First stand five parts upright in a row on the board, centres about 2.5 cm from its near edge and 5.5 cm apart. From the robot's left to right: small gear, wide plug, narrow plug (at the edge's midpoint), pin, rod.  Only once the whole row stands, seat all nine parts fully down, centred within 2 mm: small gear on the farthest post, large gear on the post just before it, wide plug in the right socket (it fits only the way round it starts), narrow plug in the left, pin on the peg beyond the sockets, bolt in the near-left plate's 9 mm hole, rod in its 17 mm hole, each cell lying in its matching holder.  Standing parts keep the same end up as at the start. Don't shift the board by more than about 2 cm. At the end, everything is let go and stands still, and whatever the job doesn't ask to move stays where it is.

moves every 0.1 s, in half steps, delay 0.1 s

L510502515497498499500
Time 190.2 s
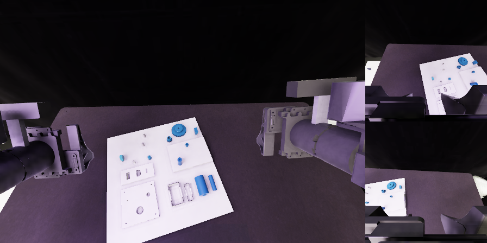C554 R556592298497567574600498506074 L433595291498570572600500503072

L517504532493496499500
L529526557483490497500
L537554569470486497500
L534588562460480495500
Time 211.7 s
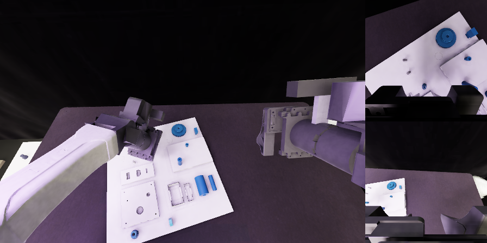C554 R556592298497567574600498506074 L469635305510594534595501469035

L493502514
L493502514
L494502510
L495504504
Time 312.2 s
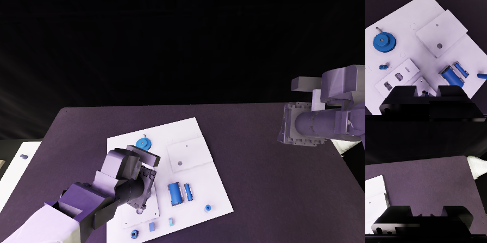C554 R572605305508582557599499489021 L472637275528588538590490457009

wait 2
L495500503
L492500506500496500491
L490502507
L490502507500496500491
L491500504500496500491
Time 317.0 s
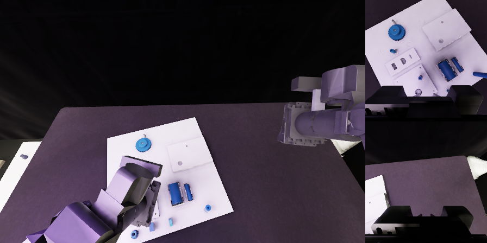C554 R572605305508582557599499489021 L473630265511590542597500476034

L507492463503438496500
L508496461504438498500
L508504456502438499500
L510514464504444498500
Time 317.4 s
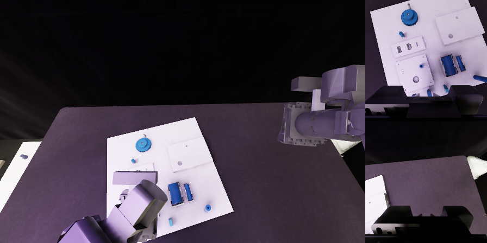C554 R572605305508582557599499489021 L474630256499591541600501501034

L507522472505450497500
L501520484504464498500
L494516492501476502500
L493508499502486504500
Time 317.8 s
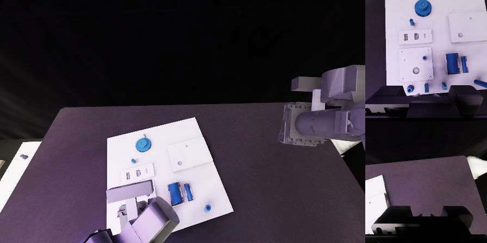C554 R572605305508582557599499489021 L476632252492591541598499521034

L492508497500492504500
L492508497501494506500
L494508496501496506500
L494508496500496504500
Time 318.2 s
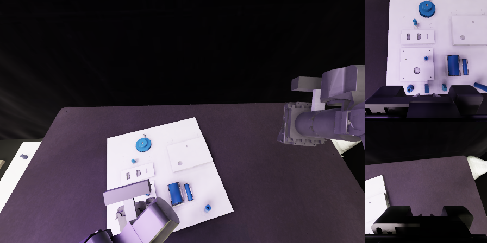C554 R572605305508582557599499489021 L475632252491591542597498525034

L495506498
L497504499
hold
hold
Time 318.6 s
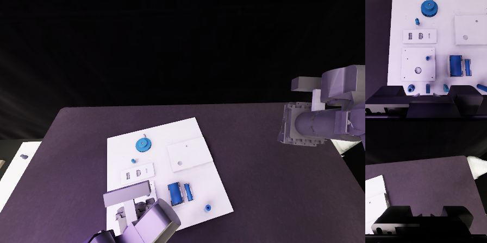C554 R572605305508582557599499489021 L475633252489590541596500526034

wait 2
L502504504
L502508508
L502510513
L505512515
L505514515
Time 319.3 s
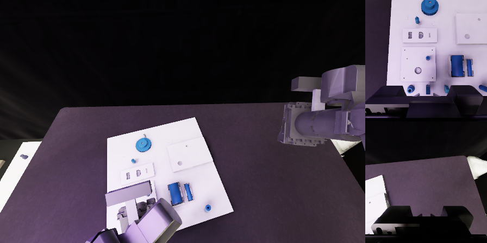C554 R572605305508582557599499489021 L475635252488590541596501526034

L502520514
L499524512
L500526509
L499516507
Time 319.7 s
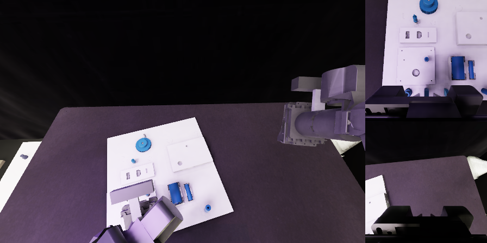C554 R572605305508582557599499489021 L475638253488590541596501527034

L501508506
L501500506
L502498508
L502500508
L502498508
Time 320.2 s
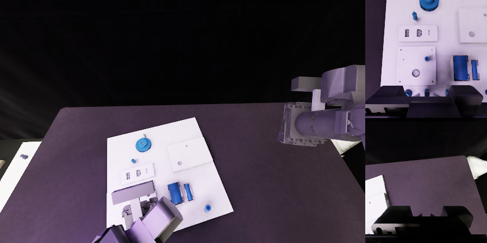C554 R572605305508582557599499489021 L475640253488590541596501526034

L502498504
hold
hold
hold
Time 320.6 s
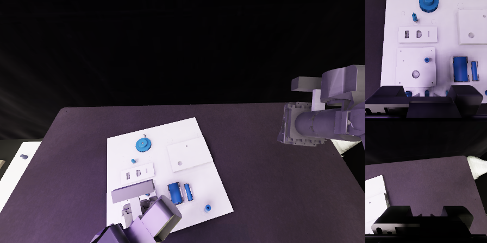C554 R572605305508582557599499489021 L475640254488590541597501526034

L503500501500500500475
L500500500500500500475
L500500500500500500479
L500500500500500500491
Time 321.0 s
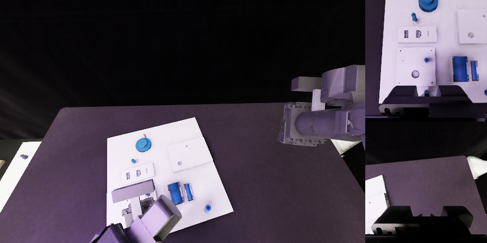C554 R572605305508582557599499489021 L475640254489590541597501526009

L500500500500500500491
L500500500500500500491
hold
L504480505506500495491
L508462507514500487491
L505446511512500488491
L499440512509500491491
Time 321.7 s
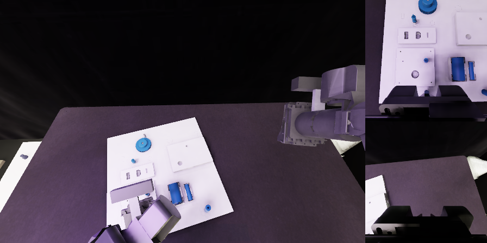C554 R572605305508582557599499489021 L476637255491590543597497526009

L484442541500500496491
L478432575501500493491
L468440606500504491491
L461460609495510494491
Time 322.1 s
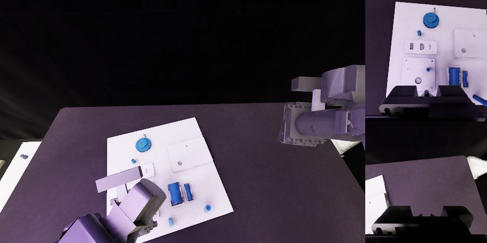C554 R572605305508582557599499489021 L471630262492589544595494530009

L458484608491514495491
L463490613492516493491
L472500604497516493491
L476506593498514492491
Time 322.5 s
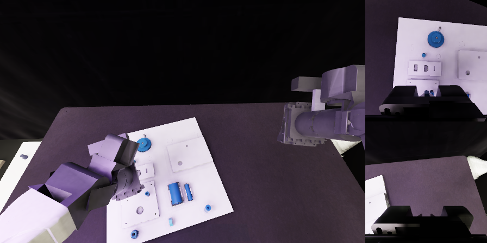C554 R572605305508582557599499489021 L462629280494592539595493532009

L486516569499512494491
L492520553500510496491
L501522535501508497491
L504520527504506498491
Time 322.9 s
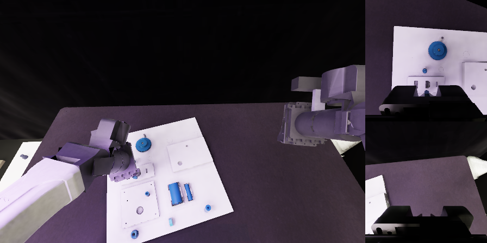C554 R572605305508582557599499489021 L458634290497593536596492528009

L505516520
L502518510
L500518500
L497516495
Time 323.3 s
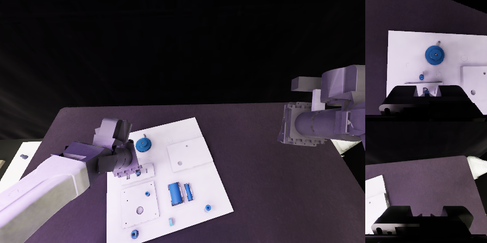C554 R572605305508582557599499489021 L459636294499592540596490526009

L497512495
L497508495
L498508496
L498508496
L498506496
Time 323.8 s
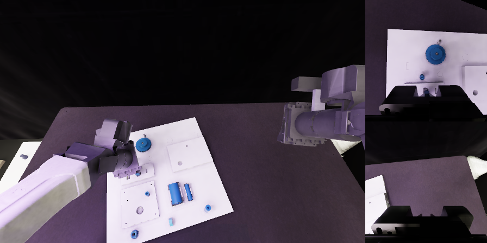C554 R572605305508582557599499489021 L459637294499592539596490526009

L498504496
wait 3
L496502502
L493502503500498500491
L490502507502496499491
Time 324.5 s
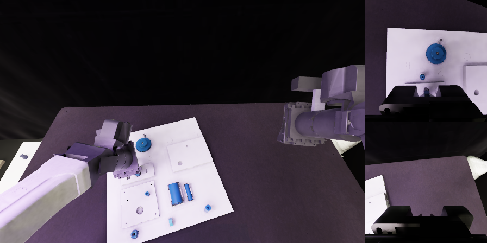C554 R572605305508582557599499489021 L459638293499592538596490526009

L488502508
L486502507501494502491
L486502507
L486504507
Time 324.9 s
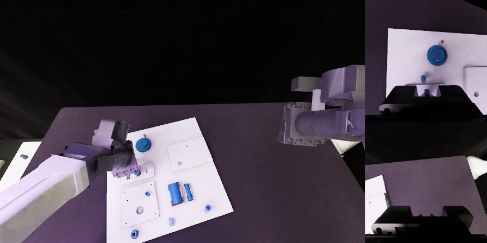C554 R572605305508582557599499489021 L458638294500592539596488527009

L486506504499496503491
L491508500498498505491
L496508497496500506491
L501510493496500506491
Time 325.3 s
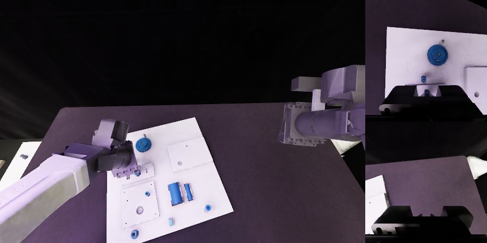C554 R572605305508582557599499489021 L458639294501593538595488527009

L505510491496502506491
L503506492497502508491
L499504494497500508491
L499502494498500505491
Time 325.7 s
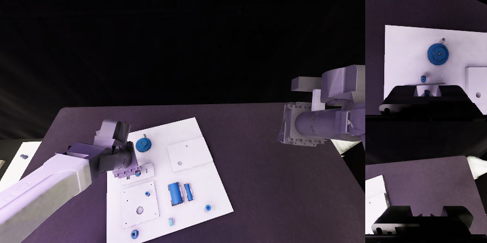C554 R572605305508582557599499489021 L458640294501593537596488527009

L499502494
L499502494
L499502494
L499502494
L500502496
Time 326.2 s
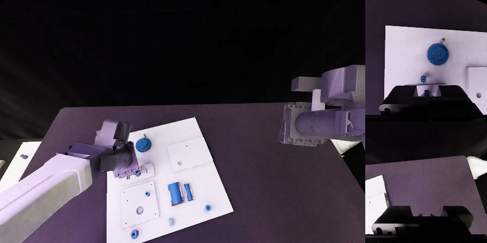C554 R572605305508582557599499489021 L458640294500593537596489527009

L498502496
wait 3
L500500500
L501498502
L501498502500500500517
L501498502500500500517
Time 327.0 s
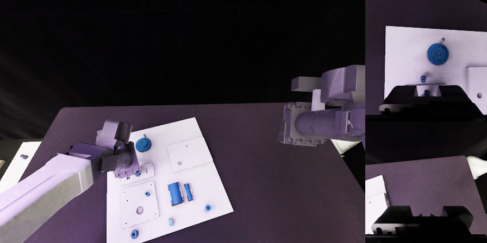C554 R572605305508582557599499489021 L458640294499593537596490527009

L501498502502500499516
L503492512505500497500
L503492512505500497500
L505492511507500497500
